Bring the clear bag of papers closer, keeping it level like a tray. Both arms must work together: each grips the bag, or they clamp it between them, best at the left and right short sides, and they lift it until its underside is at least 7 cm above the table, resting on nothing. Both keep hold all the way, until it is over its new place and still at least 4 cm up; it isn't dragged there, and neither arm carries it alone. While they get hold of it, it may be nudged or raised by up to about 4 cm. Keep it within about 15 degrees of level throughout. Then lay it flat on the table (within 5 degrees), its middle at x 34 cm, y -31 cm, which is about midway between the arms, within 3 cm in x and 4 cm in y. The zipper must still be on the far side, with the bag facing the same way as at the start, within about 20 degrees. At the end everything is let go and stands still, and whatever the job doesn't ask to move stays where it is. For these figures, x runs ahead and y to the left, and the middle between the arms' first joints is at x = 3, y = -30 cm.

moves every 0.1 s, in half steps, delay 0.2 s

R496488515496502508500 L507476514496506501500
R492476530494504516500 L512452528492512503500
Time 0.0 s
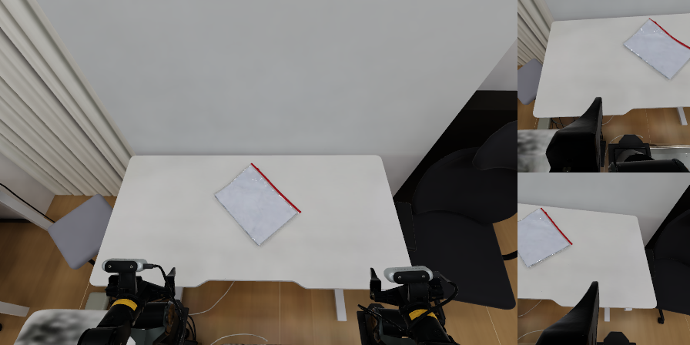C557 R575684293506561579600491499100 L422686297503565576600502494100

R487468548492504523500 L516434545490516502500
R484462557495506525500 L523428557490520502500
R482462561495506525500 L526430562491520501500
R480466563494506523500 L526436569493520500500
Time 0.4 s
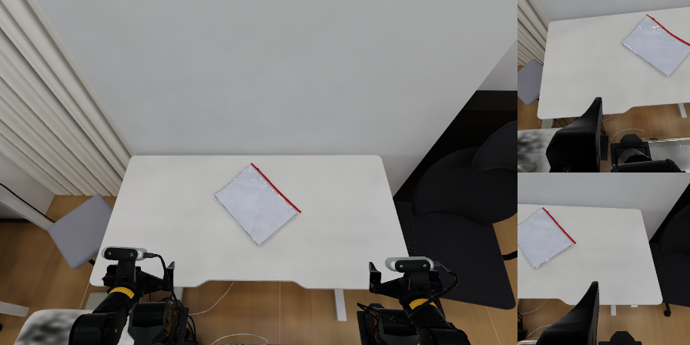C557 R574682297503566575600499497100 L423679301505570571599504489100

R480470565494506523500 L525442575494518499500
R478472566494506523500 L524446581493518497500
R484478550497504517500 L517462559496512498500
R482482551496506515500 L517468563497512499500
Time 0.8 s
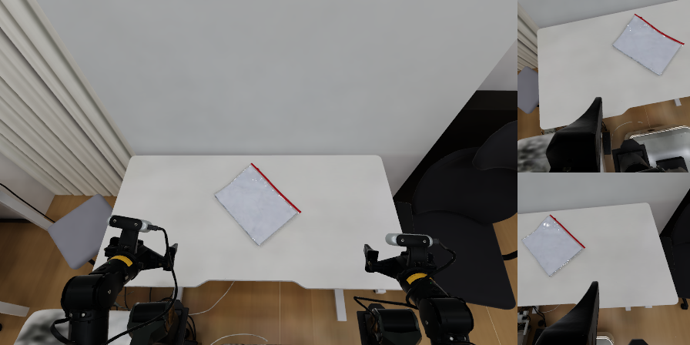C557 R571678305498570572599510494100 L426671310511575566598504479100

R478486556494506516500 L520470571496514498500
R475486566494508519500 L522466584494516499500
R487486551498508511500 L516474565497510499500
R485490552498506511500 L517482566499510498500
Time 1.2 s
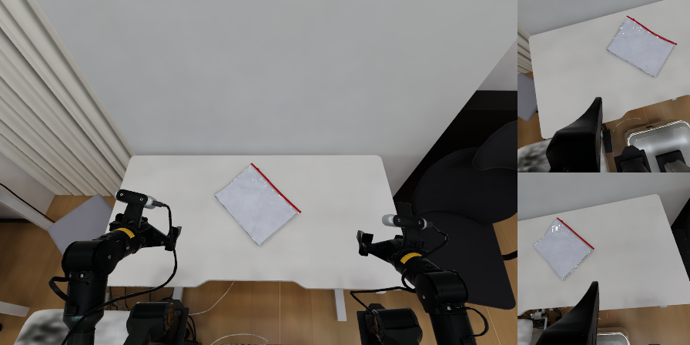C557 R567676314491574567597521490100 L429665322516578560595503470100

R478494556496506512500 L521486576498512497500
R472498565493508515500 L523484589496516498500
R478496549496506512500 L520486567498512497500
R477500550498506511500 L520492567499510496500
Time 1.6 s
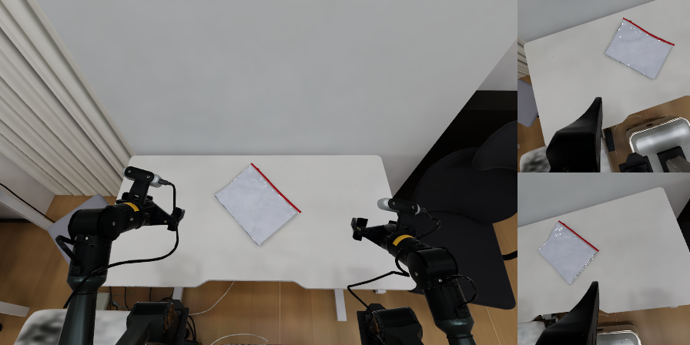C557 R565676321490576564596525485100 L430663331519580557594502466100

R473504555496506512500 L521500576498512497500
R467508564493508515500 L523500589498514497500
R475502549497506509500 L518500568499510496500
R473506548497506509500 L520506567499510496500
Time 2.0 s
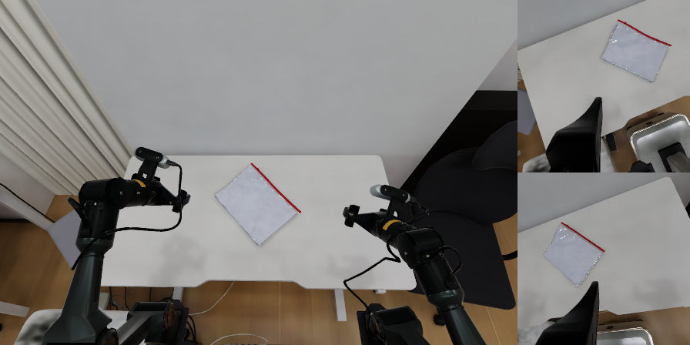C557 R561677329487579560593531479100 L433664345523583551591500459100

R468514552495508511500 L520510574499510496500
R463516559495508513500 L522514587498512497500
R474510547497506509500 L518510565499508496500
R473512545497506509500 L520514564499510496500
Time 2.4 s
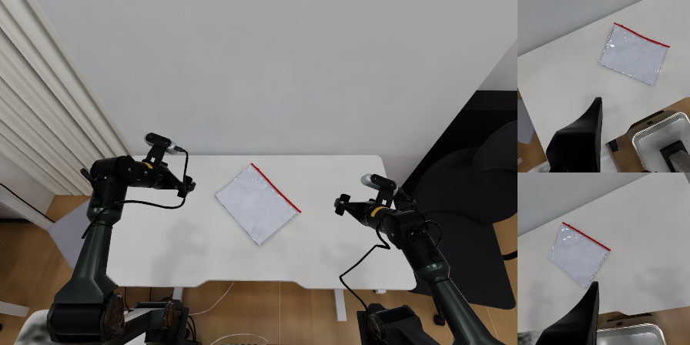C557 R557681337485581556590535473100 L435666356526584546588498453100

R467518547495508511500 L523520569499510496500
R460526555494508512500 L524528581498512494500
R471518542497506509500 L522520560499508496500
R468520542496506508500 L521524558499510496500
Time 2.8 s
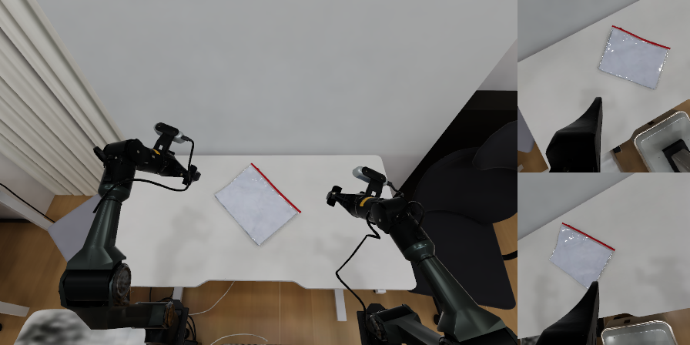C557 R553685344484584552587537468100 L437670366529586542586496449100

R464524542496508508500 L523530564499510496500
R457532550492510510500 L527538574499512496500
R470522538496506508500 L523528554499508496500
R472526537497506507500 L522532553499508496500
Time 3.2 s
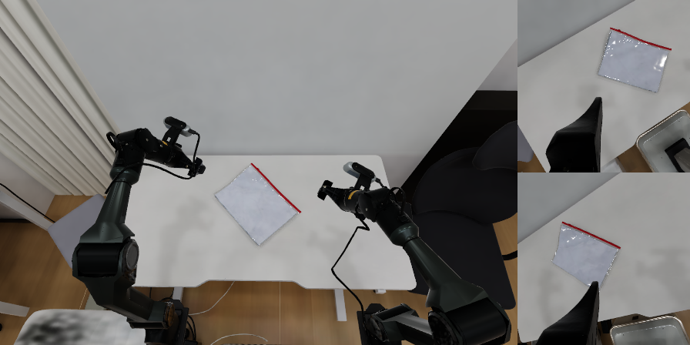C557 R548690350482585549584539462100 L439676376532587538583493445100

R465532537497506507500 L524536559501510494500
R456540542494508509500 L527548567500510493500
R467526533496506508500 L524534549501508494500
R467528533497506507500 L523538547499508496500
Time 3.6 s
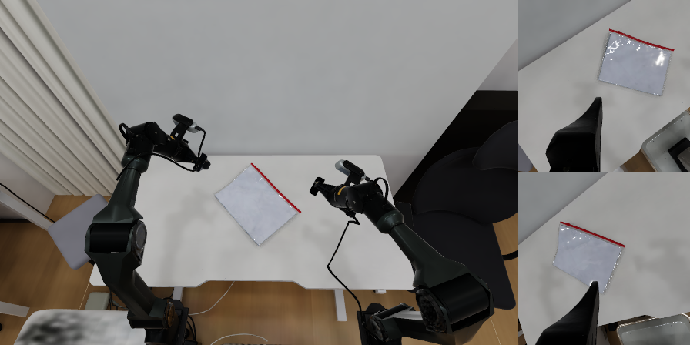C557 R543696355481587545581540457100 L442684385535587534580491441100

R462534533496508508500 L525542551501508494500
R455546536494510509500 L528554558498510494500
R466532528497508507500 L522540543499508496500
R467534526497508507500 L523544540501508494500
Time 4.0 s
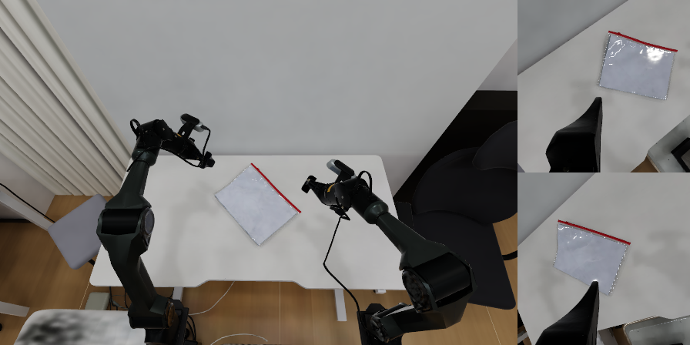C557 R538702359481589542578540452100 L444692393537587531578489438100

R463540528495508506500 L526550541501508494500
R457550530495508506500 L529560548500510493500
R467536523496506505500 L523544537501506494500
R468538520496506505500 L523548533501506494500
